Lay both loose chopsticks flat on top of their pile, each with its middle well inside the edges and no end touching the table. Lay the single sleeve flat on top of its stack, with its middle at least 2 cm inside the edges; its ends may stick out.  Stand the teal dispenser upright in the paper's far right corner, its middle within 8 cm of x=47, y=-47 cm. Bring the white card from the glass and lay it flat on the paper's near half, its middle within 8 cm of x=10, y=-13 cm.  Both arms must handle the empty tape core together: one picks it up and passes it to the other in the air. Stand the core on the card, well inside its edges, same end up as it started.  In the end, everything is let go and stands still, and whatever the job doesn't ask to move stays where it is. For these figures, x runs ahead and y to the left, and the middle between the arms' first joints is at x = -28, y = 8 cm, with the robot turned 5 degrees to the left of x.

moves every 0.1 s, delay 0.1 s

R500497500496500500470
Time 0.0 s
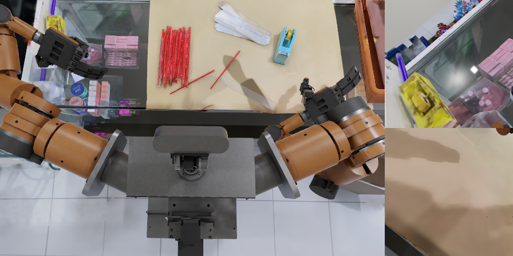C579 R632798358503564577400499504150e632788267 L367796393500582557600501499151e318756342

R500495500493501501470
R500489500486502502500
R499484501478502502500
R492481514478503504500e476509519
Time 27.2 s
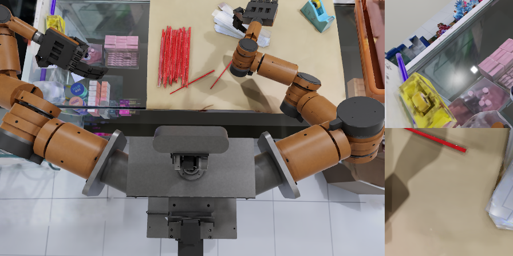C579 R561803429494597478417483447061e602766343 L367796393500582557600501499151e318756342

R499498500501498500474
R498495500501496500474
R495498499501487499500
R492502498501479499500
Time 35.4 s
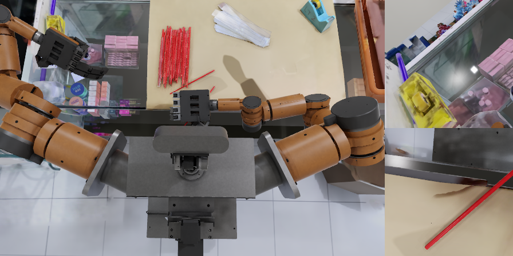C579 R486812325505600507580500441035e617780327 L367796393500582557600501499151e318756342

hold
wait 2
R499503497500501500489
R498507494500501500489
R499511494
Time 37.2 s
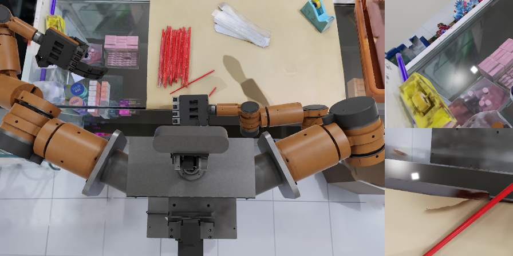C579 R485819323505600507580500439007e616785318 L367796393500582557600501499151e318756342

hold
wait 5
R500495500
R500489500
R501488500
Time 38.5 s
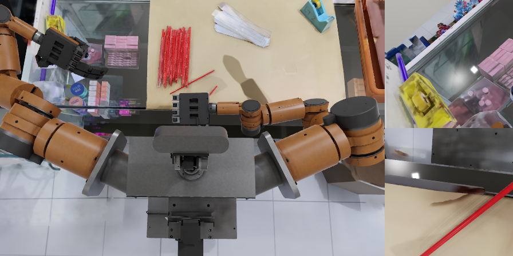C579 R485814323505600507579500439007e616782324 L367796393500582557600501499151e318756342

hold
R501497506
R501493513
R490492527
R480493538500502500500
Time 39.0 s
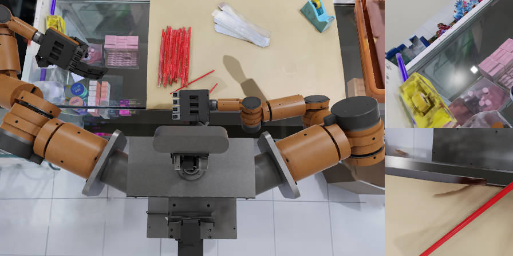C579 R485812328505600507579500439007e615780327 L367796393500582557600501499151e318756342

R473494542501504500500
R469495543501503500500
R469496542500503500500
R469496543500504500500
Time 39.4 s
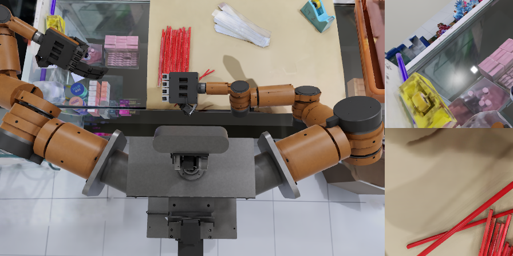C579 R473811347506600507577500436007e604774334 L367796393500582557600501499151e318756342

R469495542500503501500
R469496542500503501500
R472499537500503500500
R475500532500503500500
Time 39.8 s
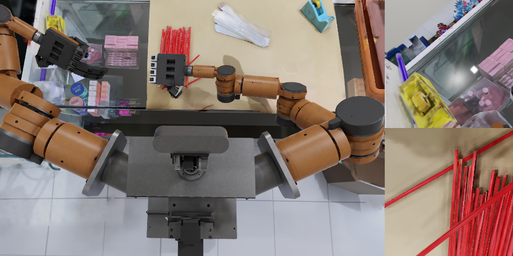C579 R461810366506600507573500432007e588768334 L367796393500582557600501499151e318756342

R486505517
R496510502
R499508500
R499502499
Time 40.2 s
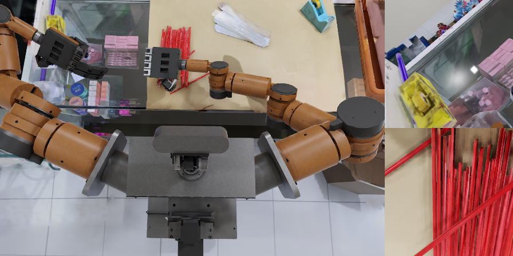C579 R456812373506600507572501430007e579764332 L367796393500582557600501499151e318756342

hold
hold
hold
R500499500500500500511
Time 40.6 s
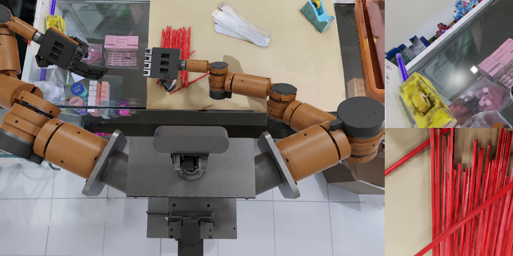C579 R456813372506600506572500430007e579764332 L367796393500582557600501499151e318756342

R500499500500500500511
R500499500
R500498500
R501492500
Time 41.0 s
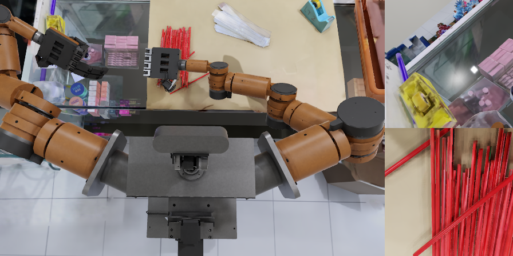C579 R456812372506600506572500430018e579764332 L367796393500582557600501499151e318756342

R501486500
R500482501
R500479501
R500488501
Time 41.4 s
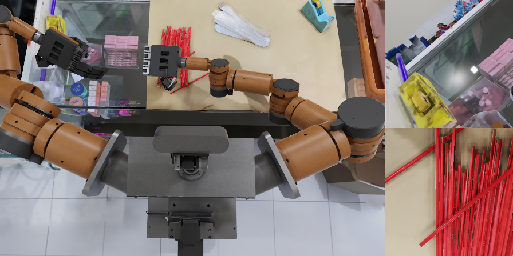C579 R456806372506600506572500430018e581762336 L367796393500582557600501499151e318756342

R500497501
hold
hold
hold
R503496500500502500540
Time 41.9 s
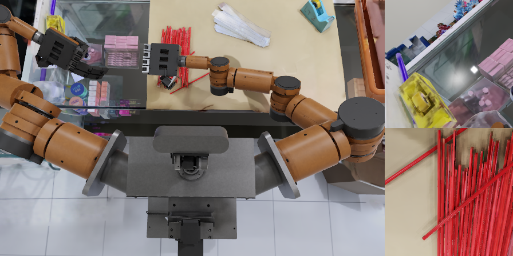C579 R456804372506600506572500430018e582761337 L367796393500582557600501499151e318756342

R506493500500504500540
R517497499499513500514
R527502499498522500500
R535503493496525501500
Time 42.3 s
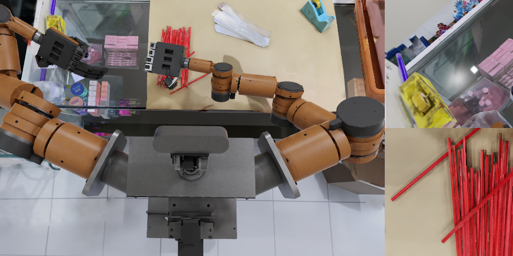C579 R462802373508600506560500420061e586768332 L367796393500582557600501499151e318756342

R542504491496526501500e517531462
R548505489496526500500e520523470
R553506489498526499500
R548505485498523500500
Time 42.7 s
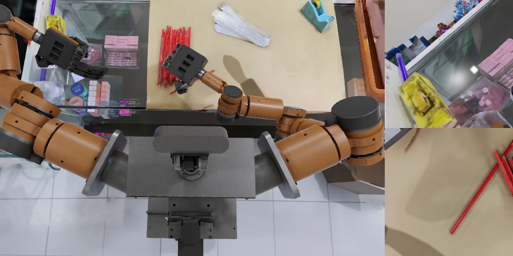C579 R482804369508600498522496402061e593782315 L367796393500582557600501499151e318756342

R545506484498520500500e515510481
R530504488498513500500e513503500
R517502494500506499500
R508501497500503500500
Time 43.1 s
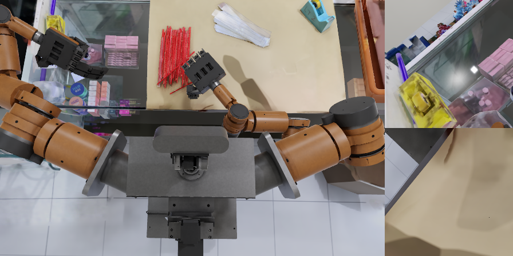C579 R498806364507600493496493400061e597786307 L367796393500582557600501499151e318756342

R501501499e502499505
Re501499506
hold
hold
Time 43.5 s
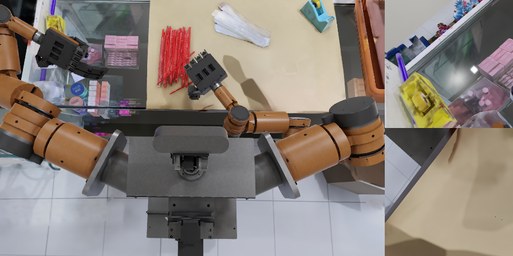C579 R499806363507600493495493400061e598786307 L367796393500582557600501499151e318756342

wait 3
R501504499500499500500
R502509498500498500500
R502513498e512498516
R502515498500498500500e512496520
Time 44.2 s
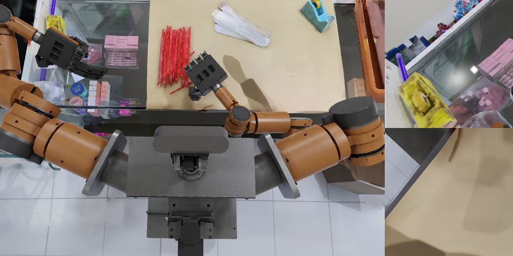C579 R499809362506600493496493400061e600787308 L367796393500582557600501499151e318756342

R502511500
R502508501
R501504500
Re500497507
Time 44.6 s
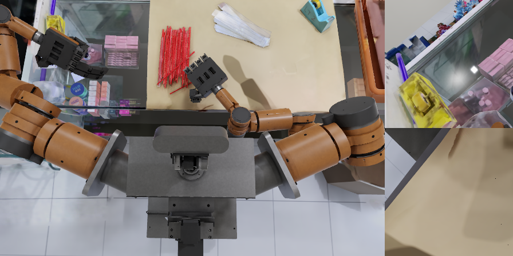C579 R500813362507600493498493400061e603786312 L367796393500582557600501499151e318756342

Re500497508
hold
R500501500
R500502500
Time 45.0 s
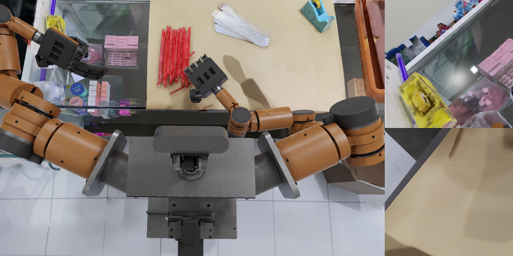C579 R500813362507600493498493400061e604785314 L367796393500582557600501499151e318756342

hold
Re499497507
Re499497507
hold
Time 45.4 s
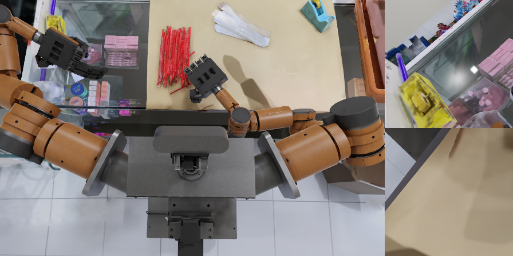C579 R500813362507600493498493400061e604785315 L367796393500582557600501499151e318756342

hold
hold
R500501500
hold
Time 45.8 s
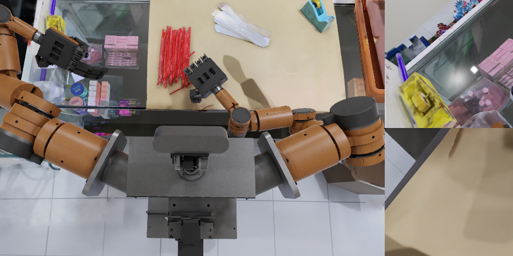C579 R500813362507600493498493400061e604785315 L367796393500582557600501499151e318756342

Re499497506
Re499497506
hold
R500501500
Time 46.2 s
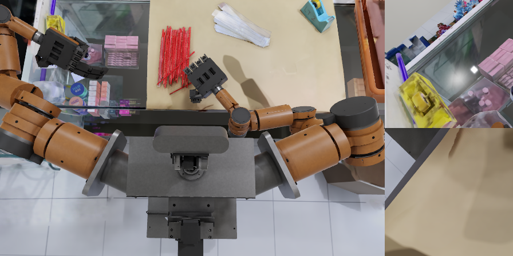C579 R500814362507600493498493400061e604784317 L367796393500582557600501499151e318756342

R500501500
hold
Re499497506
Re499497506
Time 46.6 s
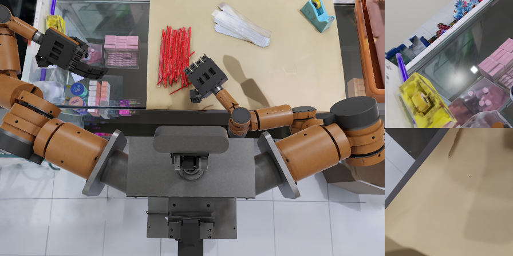C579 R500814362507600493498493400061e604784317 L367796393500582557600501499151e318756342

hold
hold
R499501500
R499502500
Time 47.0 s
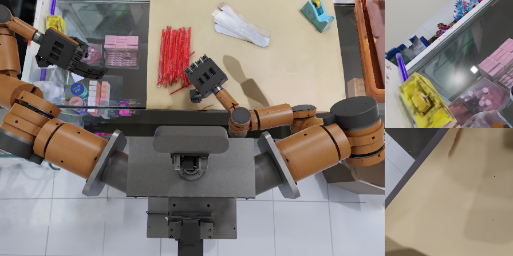C579 R500814362507600493498493400061e604784318 L367796393500582557600501499151e318756342

hold
Re500497505
Re500497505
hold
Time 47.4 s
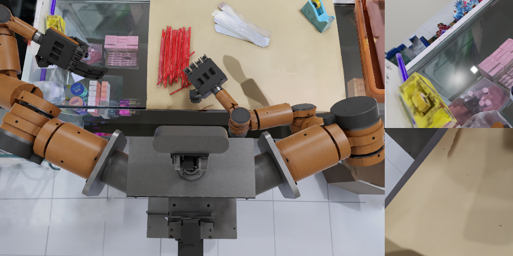C579 R500814362507600493498493400061e604783319 L367796393500582557600501499151e318756342

hold
hold
R501499499
R502498498
R504498494
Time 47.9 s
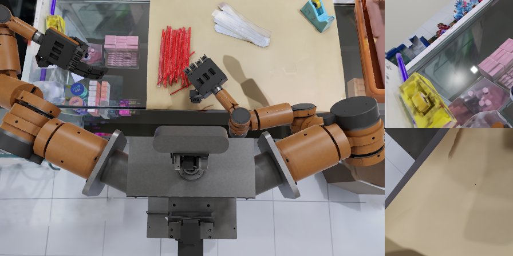C579 R500814362507600493498493400061e604783319 L367796393500582557600501499151e318756342

R506499490
R508501487500499500500e507499505
R510501485500498500500e511499507
R511501486500494499500
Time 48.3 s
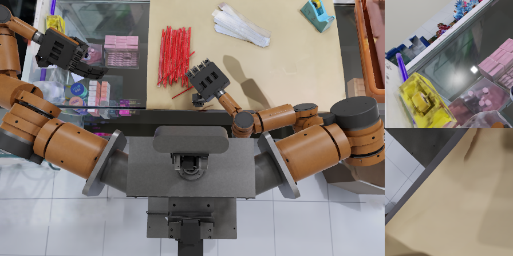C579 R503813357506600493499493400061e607784319 L367796393500582557600501499151e318756342

R512501486500492500500
R513501488500491500500
R513501489500489499500
R511501493500491500500
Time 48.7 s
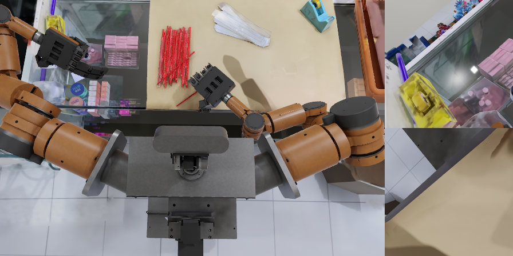C579 R507813351507600494510493401061e616784320 L367796393500582557600501499151e318756342

R508501496500494500500
R505501498
R502501500
hold
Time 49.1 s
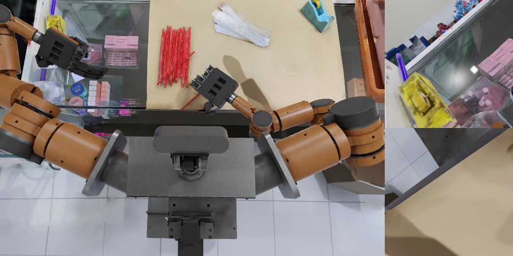C579 R510813349508600495520494402061e623782323 L367796393500582557600501499151e318756342

hold
R502500499500498500500
R503500498500497500500
R508500496500493500500
R512500494500489500500
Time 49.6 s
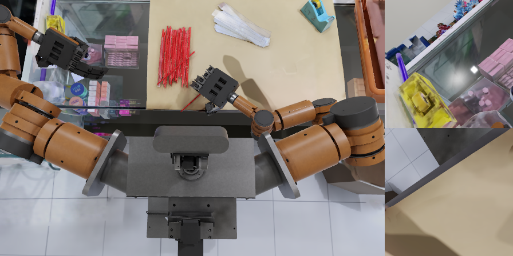C579 R511813348508600495525494403061e627781324 L367796393500582557600501499151e318756342

R517501495500487499500
R520501494500485499500e539487504
R521501496500485499500e539486501
R521502496500486500500
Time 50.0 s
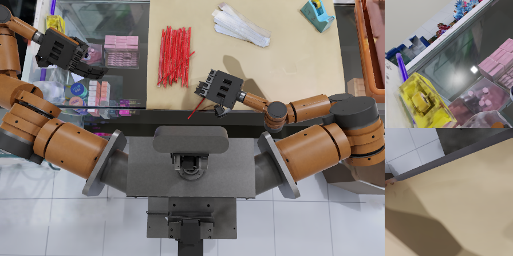C579 R517813345509600497543494410061e640777326 L367796393500582557600501499151e318756342

R520501498500487500500
R520502500500487499500
R513501502501492499500
R506501503501497500500
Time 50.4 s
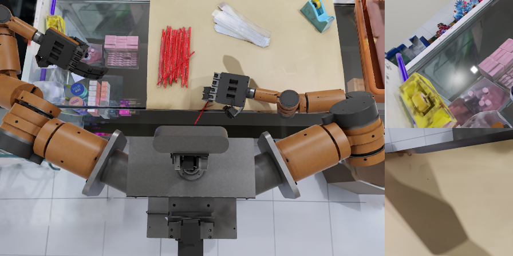C579 R525813342510600499563493422062e653770326 L367796393500582557600501499151e318756342

R501494500
R499488501e499487517
R490488493500494500500
R483488485501487500500
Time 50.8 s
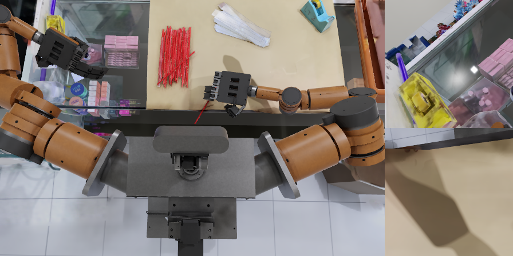C579 R526811343509600499564494424062e655767329 L367796393500582557600501499151e318756342

R477497477502481502500
R472508471503476503500
R473509472502478502500
R475507474502481502500
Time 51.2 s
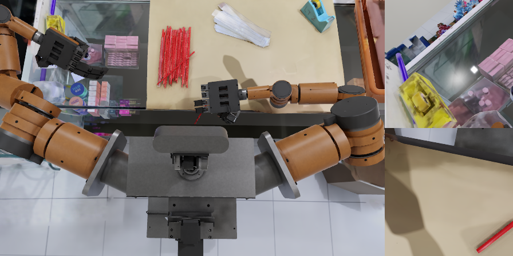C579 R514811331506600506586498450062e645770332 L367796393500582557600501499151e318756342

R483505483501487501500
R490503490500492501500
R495501495500496501500
hold
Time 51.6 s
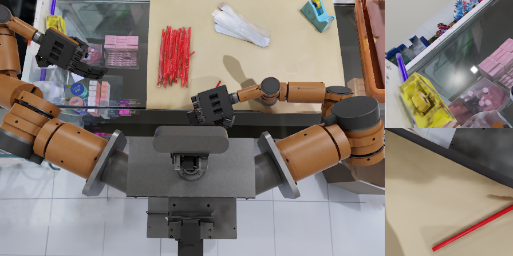C579 R508813324502600509594501466062e636774333 L367796393500582557600501499151e318756342

hold
hold
R494498501500503499463
R488496501500506499463
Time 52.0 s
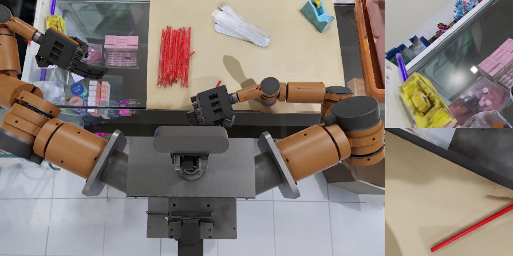C579 R507812324503600508594500465043e635774333 L367796393500582557600501499151e318756342

R482499500501508500500
R478503500500510501500
R482503498500508501500
R486504498500506500500
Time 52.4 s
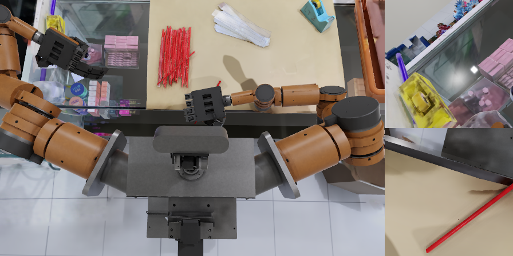C579 R499812325504600508588501453025e630775333 L367796393500582557600501499151e318756342

R492503499
hold
hold
hold
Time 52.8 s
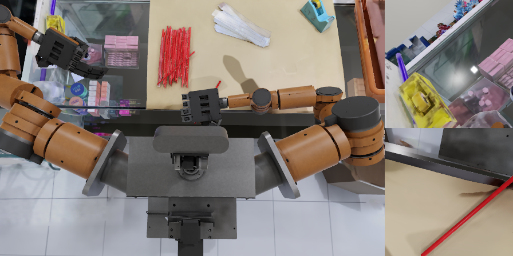C579 R496813325504600508586501449024e627776332 L367796393500582557600501499151e318756342

R500503500
R499507500
R498510500
R499512500500501500500
R500510499
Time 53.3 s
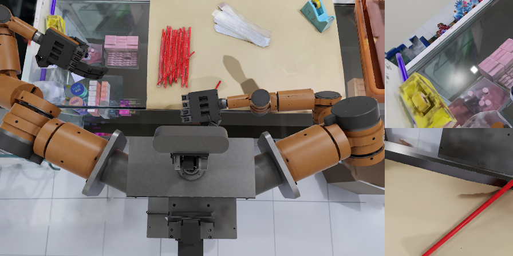C579 R496817325504600508586501449024e627778329 L367796393500582557600501499151e318756342

R500508499
R500504499
hold
hold
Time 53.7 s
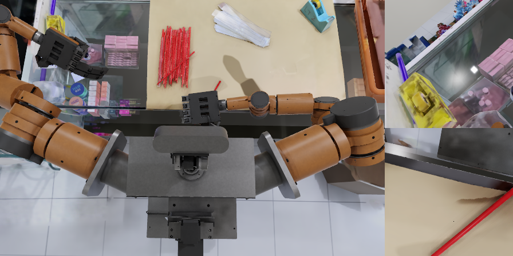C579 R496819325504600508586501449024e627781325 L367796393500582557600501499151e318756342

hold
hold
R500500500499500500484
R500500500499500500484
hold
